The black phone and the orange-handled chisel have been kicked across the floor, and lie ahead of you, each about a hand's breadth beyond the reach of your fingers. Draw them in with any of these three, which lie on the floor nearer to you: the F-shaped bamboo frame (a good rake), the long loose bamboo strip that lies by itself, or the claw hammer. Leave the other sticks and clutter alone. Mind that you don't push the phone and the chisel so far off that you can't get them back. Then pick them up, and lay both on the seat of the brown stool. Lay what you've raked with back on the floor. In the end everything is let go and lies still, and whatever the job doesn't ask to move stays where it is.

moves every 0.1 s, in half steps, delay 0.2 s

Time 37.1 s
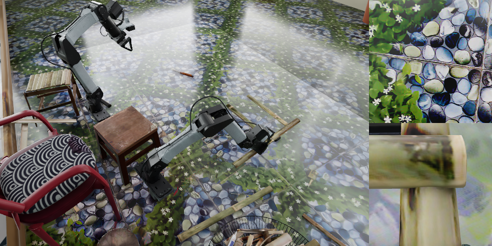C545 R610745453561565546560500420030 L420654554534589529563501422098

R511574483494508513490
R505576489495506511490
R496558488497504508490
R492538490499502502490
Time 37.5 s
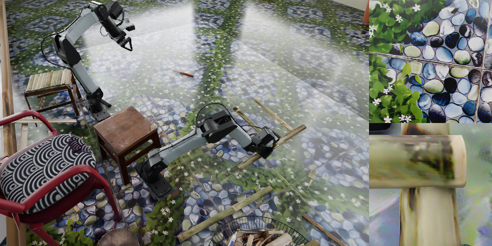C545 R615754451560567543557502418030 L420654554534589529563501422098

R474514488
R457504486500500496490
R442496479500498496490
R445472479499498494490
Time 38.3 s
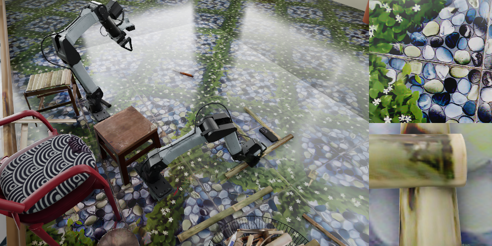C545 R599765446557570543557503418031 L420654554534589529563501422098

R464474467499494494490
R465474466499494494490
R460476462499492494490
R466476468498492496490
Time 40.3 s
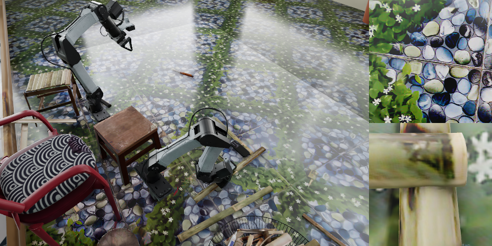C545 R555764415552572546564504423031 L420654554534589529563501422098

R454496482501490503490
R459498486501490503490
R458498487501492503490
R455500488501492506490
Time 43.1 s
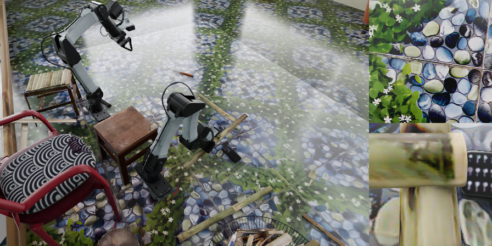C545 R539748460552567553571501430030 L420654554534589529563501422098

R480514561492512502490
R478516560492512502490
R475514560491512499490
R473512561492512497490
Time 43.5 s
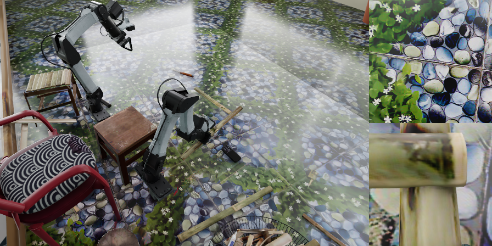C545 R535747472551566555572502431030 L420654554534589529563501422098

R472512558492512497490
R467512558492512497490
R467512555492512497490
R465512554492512497490
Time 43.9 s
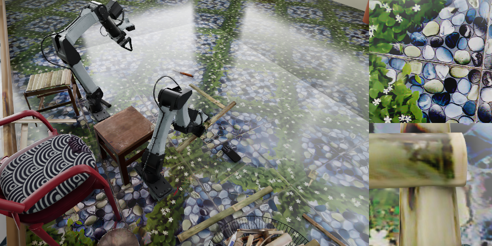C545 R527748487550567555573502432030 L420654554534589529563501422098

R482510531493514496490
R482512531492514495490
R480514535492514495490
R474514548493512493490
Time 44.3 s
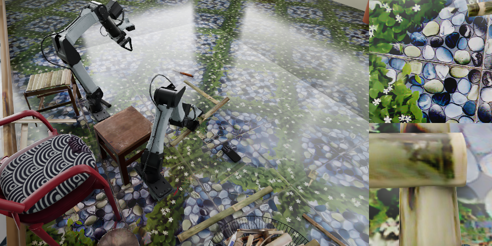C545 R519749497548567556574503432030 L420654554534589529563501422098

R468524549494508494490
R473534538494510494490
R488540523493512493490
R501542506492512495490
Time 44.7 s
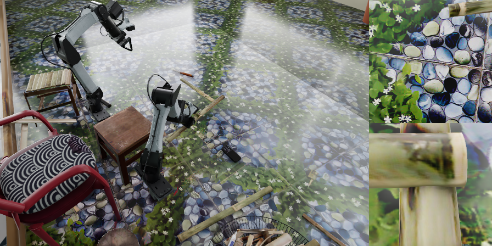C545 R512751507548567556574504433030 L420654554534589529563501422098

R509536497493512493490
R515528495494510491490
R516522498497510491490
R515514503498508492490
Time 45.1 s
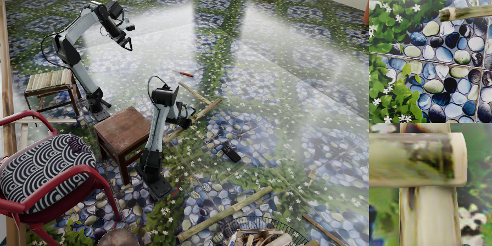C545 R509759508547570554573503432030 L420654554534589529563501422098

R515510507499508490490
R515506510502508489490
R514506511502508489490
R513506509501508491490
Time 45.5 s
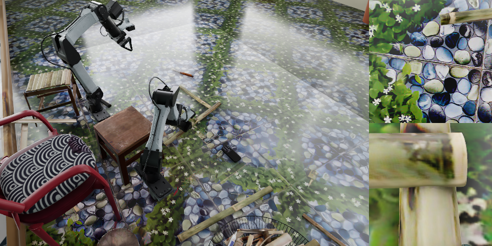C545 R509763507547571552573502432030 L420654554534589529563501422098

R512500508501506491490
R515496507502506489490
R513494506501506491490
R511496505499506490490
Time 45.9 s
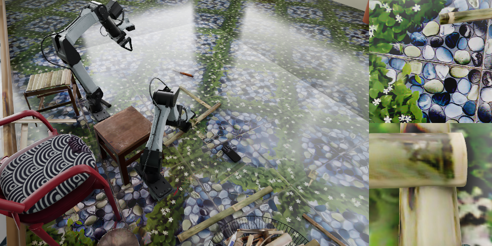C545 R509765508547571552573502432030 L420654554534589529563501422098

R512496503499506490490
R512496503499506490490
R512496503499506490490
R511494502500506493490
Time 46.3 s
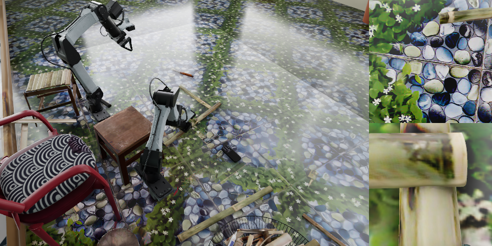C545 R509765508547571553573502432031 L420654554534589529563501422098

R507496500500504496490
R504498498
hold
hold
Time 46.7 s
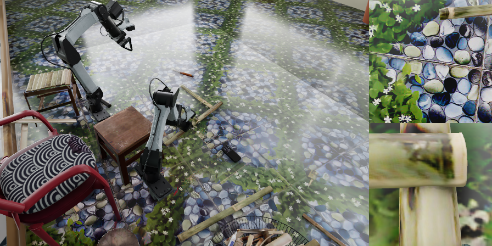C545 R510764509551569552571500430030 L420654554534589529563501422098

hold
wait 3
R498502499500500500525 L519520489501500498500
R498502499500500500525 L539540477502498497500
R498502499500500500522 L541542477
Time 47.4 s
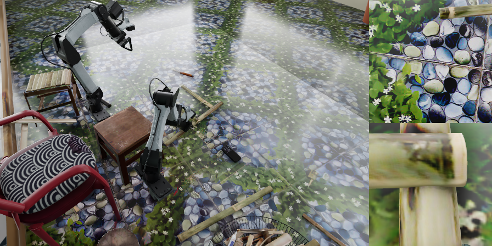C545 R510764509551569551571499430031 L420654554534589529563501422098

R497510491493498503500 L548538481507494493494
R494514487491498503500 L554534490512490489494
R494514487491498503500 L547532490512490489500
R494484487491498503500 L550530489510490488500
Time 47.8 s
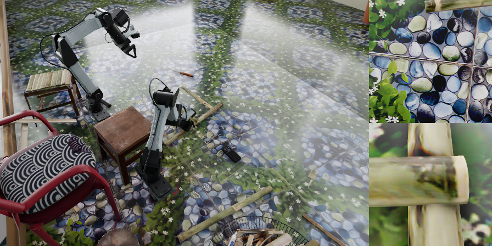C545 R511762510553566554570502429054 L426663548534590527561501421095

R495452490492498502500 L552530493511488486500
R497430493 L550528492511490486500
R505410496497492501500 L555534488511490486494
R512408493497488501500 L560536489511488486494
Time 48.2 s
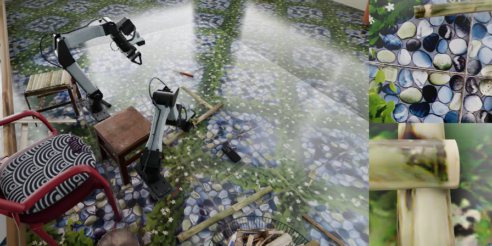C545 R510762508552569550570499429054 L433671543535589528561501421093

R513434484492488502500 L551530490510488485500
R524462470484478502500 L554534490509488487500
R537480457477470502500 L559540490509488487500
R534488455477470502500 L554538490509490489500
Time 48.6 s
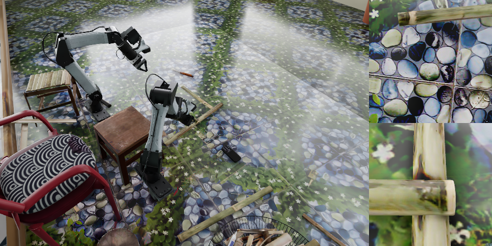C545 R511749509550569553573499432054 L441678539537587531562502421088

R534484458477464502505 L557544489509490489493
R531480463477458502505 L560544489508490488493
R522480469482460502500 L554538490508490488500
R525480466479458503500 L556542486508490488500
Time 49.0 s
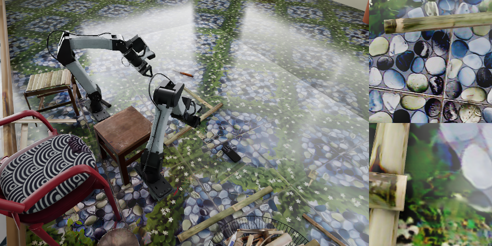C545 R518749502545574549578493438056 L447684536539586533563502422085

R529482459476456504500 L559544486509490487500
R523484465479460503500 L553538489508490488500
R529478466479460503505 L555544488508490488494
R531472470482456502505 L559544486508490488494
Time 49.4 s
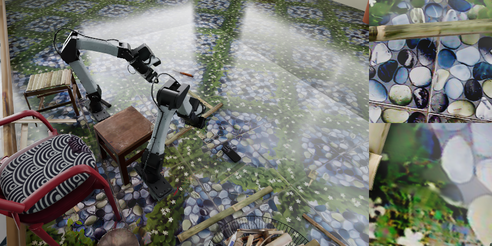C545 R524749495535581547588488454059 L456693531541584536564502423081

R529468478486460503500 L552540486509492489500
R532466473484458502500 L554546483508492491500
R533468467482456502500 L556546484508490488500
R526472471483460504500 L549540487508490488500
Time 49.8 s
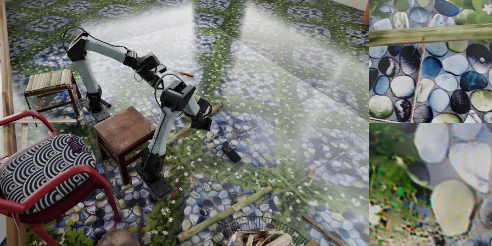C545 R531749489528587542594485470063 L464701527542582538564502423076

R529472466482458505500 L553542484508492488493
R528474461480454506500 L556544484509490487493
R520478465483458508500 L550540485508492488500
R523486458480458509506 L555542481508492488500
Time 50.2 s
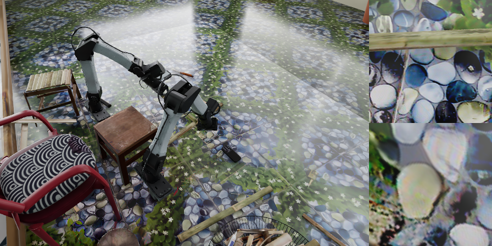C545 R538747484521590537598483486063 L471709523544581540566502424071

R518494450476456511506 L562536481509492487500
R512500455478460512500 L560526484509492487500
R514508449475460513500 L565528480507492485494
R512514441471458515500 L567530481508492484494
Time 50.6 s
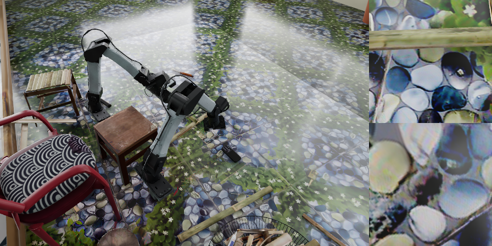C545 R544743480517593533598481502068 L476718520544580542566503425070

R508514448476462515500 L563526484508492484500
R513510444474460514505 L561534480507492485500
R515506440472458513505 L564536479509492487500
R510506447475464513500 L560528481507492485500
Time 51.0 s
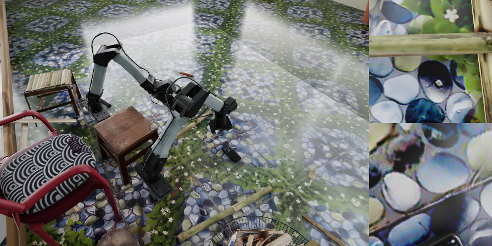C545 R552742474512596524596483521070 L485726515546577544567503426065

R512508441474464514500 L558534480509492487493
R509508439471464515500 L552534482508492488493
R510510440474464514500 L554534483508492488500
R498510448479474515500 L538522489507494490500
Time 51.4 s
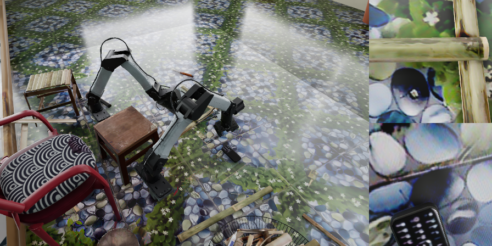C545 R558741469508598517592486538073 L493733511548575546568502426060

R491510451480476516505 L529516492505494492500
R491508459481480514505 L527512496505494492500
R496508462484480514500 L530516493507494493500
R494508461485484512500 L525518490506494494500
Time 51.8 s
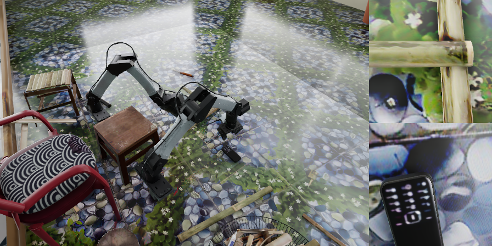C545 R562741465506599509587490549076 L499738509549573547568501427058

R493508462487486513500 L520518491506494494500
R492508464487488513500 L516514494506494494500
R492508468489488514500 L516514498505496496500
R489508469489488514500 L517514496505496496500
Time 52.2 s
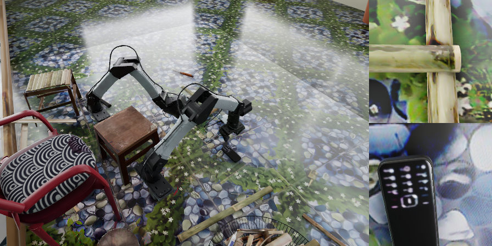C545 R564741462505600505583493555077 L502740507550572548569500428058

R487508468489488514500 L517514496505496496500
R485508471491492513500 L513510499505496496500
R483510475491494513500 L508506498505496496500
R482510476494496513500 L504504500507496497500
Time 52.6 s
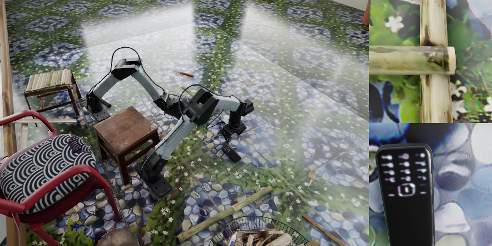C545 R566741461505600502581495559077 L504742506550572548569500428058

R483510479494496513500 L504504500507496497500
R483510479494498513500 L504504500505496496500
R483510479494498513500 L506504502505496496500
R485508483495498511500 L504504500
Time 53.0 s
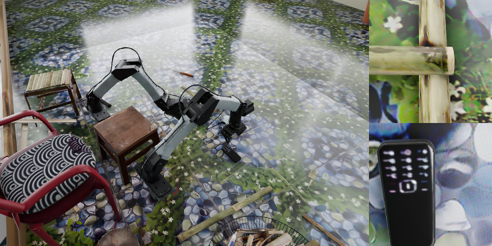C545 R566741460505600501580496560077 L504742506550571549569500428058

R488504490497498508500
R492500497
R496498502
R497498505
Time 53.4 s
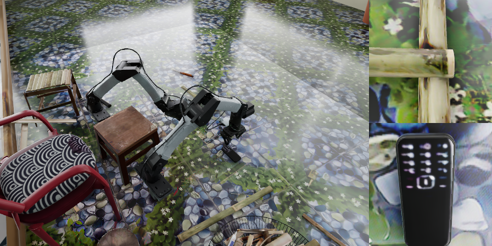C545 R564742457500600498580501561077 L505743506551570551570501429058

R498498506
R500498504
R500498504
hold
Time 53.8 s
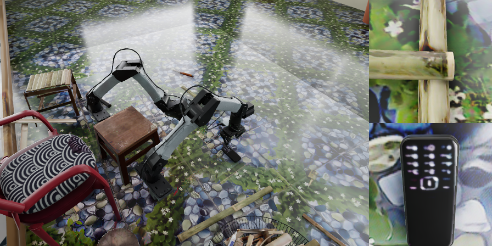C545 R563742457499600498579502561077 L505742506551569551571501429058

hold
R505514496 L510528507
R511528490500504500500 L520556513
R513544487 L527580520
R510542485 L515562517
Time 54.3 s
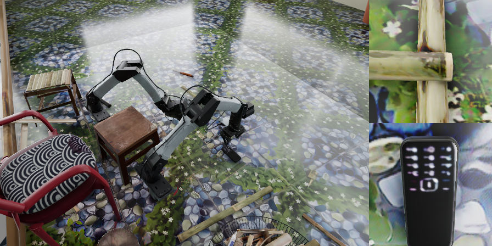C545 R564742457499600499579501561077 L506744506551569551571500429058

R512554482 L510560518
R513558480501502498500 L511554512
R511556483 L513546506
R504564486 L506542506
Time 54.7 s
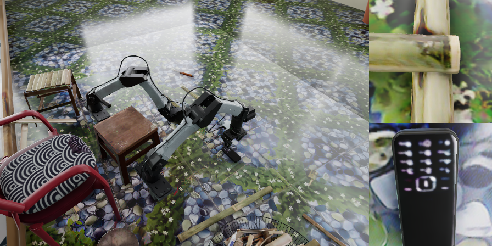C545 R566747456499600499580501559077 L508756507550569552571501430058

R502564494 L501528506
R499562497 L507518504
R498558499 L507514504
R498546499 L504514505
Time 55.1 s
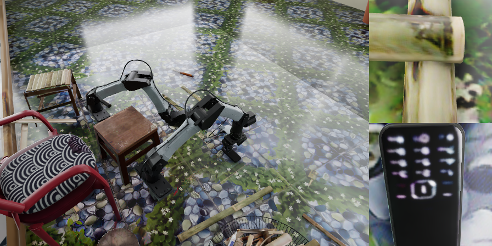C545 R567755454500600499581501559077 L508763507550569552571501430058

R497538498 L501514506
R497532498 L500514507
R497532498 L501514506
R493536496 L500514507
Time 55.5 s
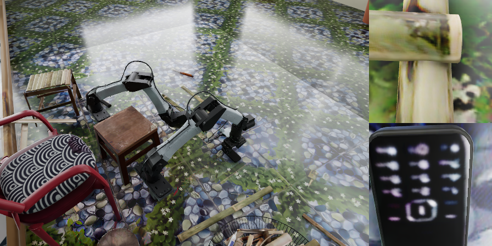C545 R567760454500600499581501559077 L509764507551569552571500430058

R492534495 L500512507
R492534495 L498508506
R493532496 L500506507
R493528496 L500506507
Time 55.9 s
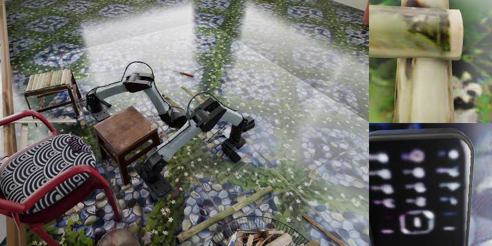C545 R567763454500600500581500559077 L509765507551569552571500430058

R492524495 L500506507
R493518496 L498506506
R493516496 L500504504
R493516496
